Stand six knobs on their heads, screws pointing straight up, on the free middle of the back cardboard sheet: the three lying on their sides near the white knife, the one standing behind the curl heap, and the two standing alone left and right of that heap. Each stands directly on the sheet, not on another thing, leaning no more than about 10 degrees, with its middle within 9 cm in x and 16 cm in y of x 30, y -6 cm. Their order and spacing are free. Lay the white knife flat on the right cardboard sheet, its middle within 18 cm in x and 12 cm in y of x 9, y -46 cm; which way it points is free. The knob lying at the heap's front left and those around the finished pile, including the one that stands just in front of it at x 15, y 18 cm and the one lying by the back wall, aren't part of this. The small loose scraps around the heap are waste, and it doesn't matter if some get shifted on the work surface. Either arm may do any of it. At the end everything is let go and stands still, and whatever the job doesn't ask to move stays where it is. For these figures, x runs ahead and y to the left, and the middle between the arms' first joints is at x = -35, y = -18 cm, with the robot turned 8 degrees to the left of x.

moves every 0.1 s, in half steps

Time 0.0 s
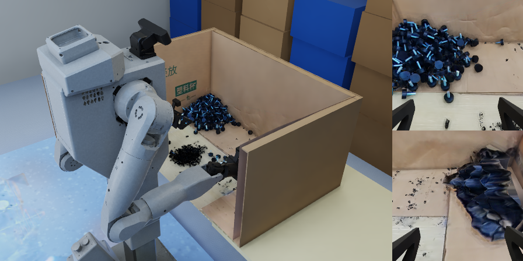C534 R554794605574536556560502420089e423783515 L483795707574535558561501421089e360784606

L509502487500506500500e498500503
R504498498 L534512450499522504500e489500512
R504498498 L564526398499542509500e480498528
R502498497 L578540351498560513500e471498543
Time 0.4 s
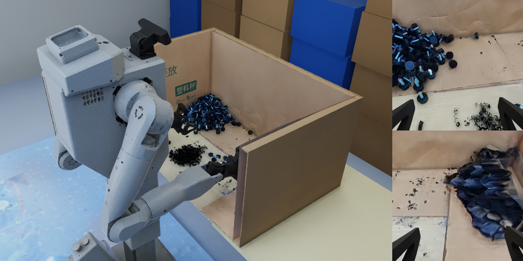C534 R554795605574536556560502420089e423783515 L493798692583538540543502410089e357784610

R502498497 L566552323498568516500e464496553
R504498498 L541562310499572519500e462494556
L512568309496570522500e462492556
L488566333498560523500e465490551
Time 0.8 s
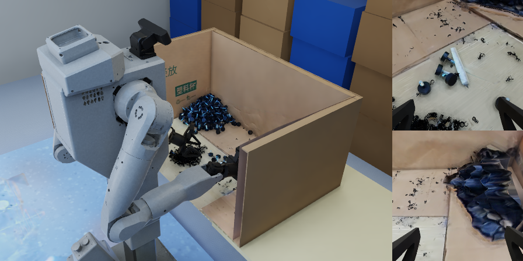C534 R554795605574536556560502420089e423783515 L501810652586550495493502400089e351783619

L474554372499546519500e472492542
L478534425499528512500e483494527
L488514476499510504500e491496513
L497502500
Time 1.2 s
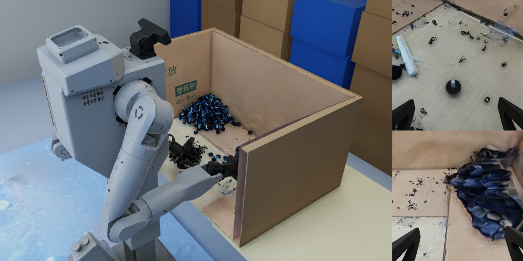C534 R554795605574536556560502420089e423783515 L498816638580556480475500403089e348782624

hold
hold
hold
L516512499500500500460
L534526497500500500460
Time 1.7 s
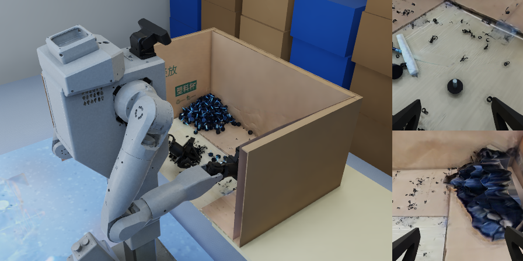C534 R554795605574536556560502420089e423783515 L499818638580557480475500403065e349783625

L544532497500500500460
L549526494500500497471
L536518494500500497487
L525514496
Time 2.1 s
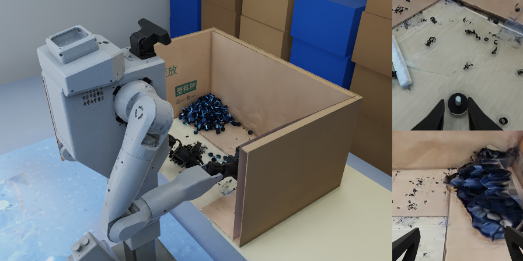C534 R554795605574536556560502420089e423783515 L506823638580556479475500403025e356786625

L514508498
L510506497
L507502497500498500475
L506498499500500500475
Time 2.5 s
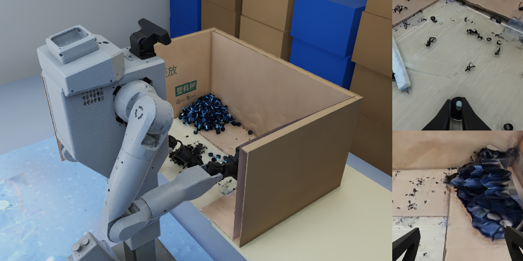C534 R554795605574536556560502420089e423783515 L507825638580556480475500403008e358787624

L505496496500500500488
hold
hold
hold
L498484499
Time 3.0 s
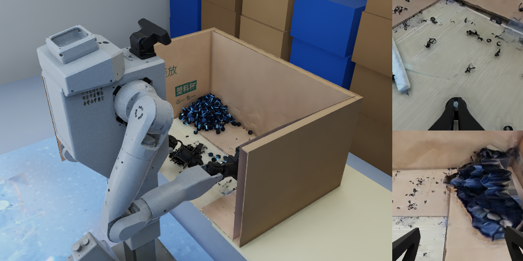C534 R554795605574536556560502420089e423783515 L508825637580557480475500403005e358787624

L496470499
L490444503
L488426503
L489452502
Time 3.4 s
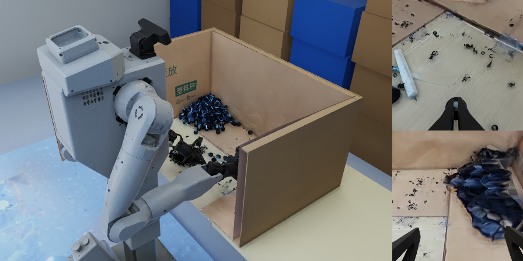C534 R554795605574536556560502420089e423783515 L507813637580556480475500403005e357786625

L493484503
L496506499
L496508499
L496504499
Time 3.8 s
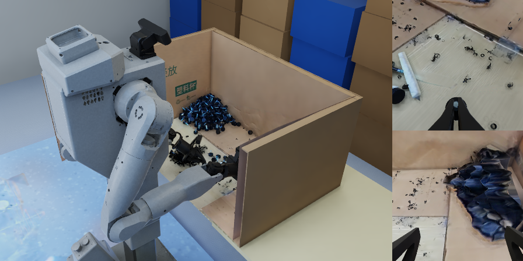C534 R554795605574536556560502420089e423783515 L506813637580556480475500403005e357786625

hold
hold
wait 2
L523498519501496498496
L544498542501494498496
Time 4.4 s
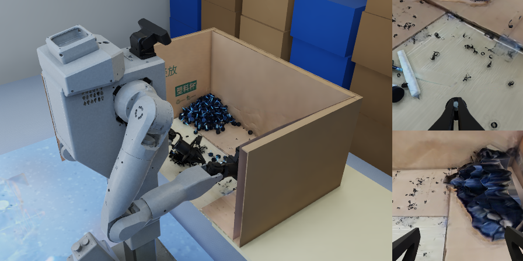C534 R554795605574536556560502420089e423783515 L507814639580557480476500403005e358787626

L550496546500492500496
L557488551500492497496
L559490548500492497496
L562496550498492499496
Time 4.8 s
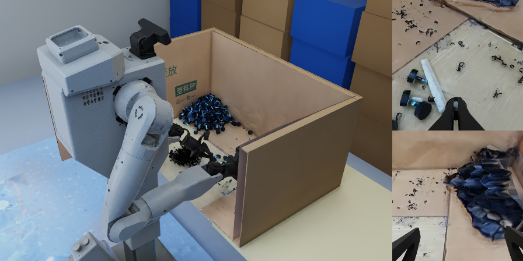C534 R554795605574536556560502420089e423783515 L516814648581557484481501402005e367790628

L543494533500494500496
L543490536501494498496
L548494542501492498496
L558498552498490499496
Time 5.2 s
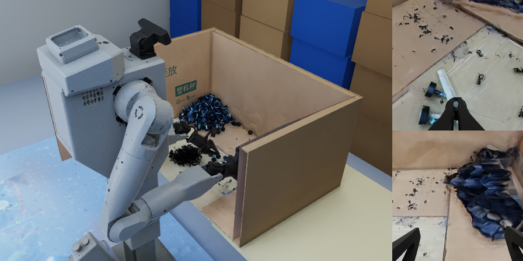C534 R554795605574536556560502420089e423783515 L525814656581557488485500401005e377792630

L546490538500492497496
L545488537501494498496
L548496542500492500496
L558498552500490500496e572506503
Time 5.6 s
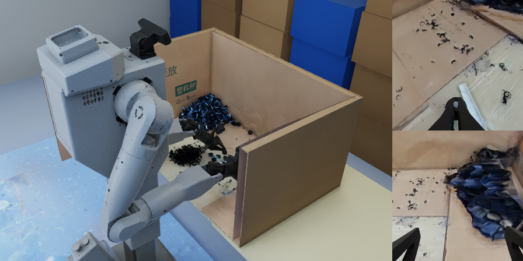C534 R554795605574536556560502420089e423783515 L534814664582557492490500400005e387793632

L546490536500494497496e552504496
L544488534500494497496
L551494539498494499496
L558500549500492500496
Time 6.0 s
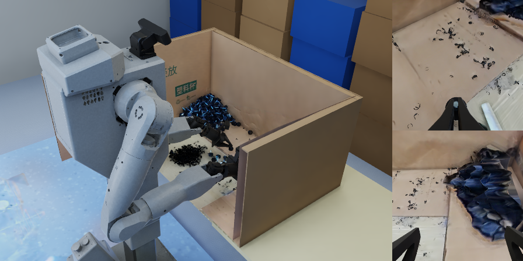C534 R554795605574536556560502420089e423783515 L542814672582557496495500400005e397794633

L544488534501494498496
L543486536501492498496
L550492544498492499496
L561500549498490499496
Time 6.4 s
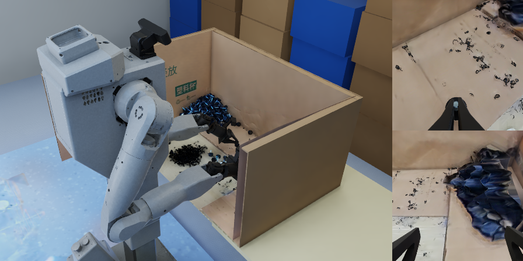C534 R554795605574536556560502420089e423783515 L550814680582557500500500400005e406793636

L545490537501494498496
L543494533501494498496
L549506541501492498496
L558520547500492500496
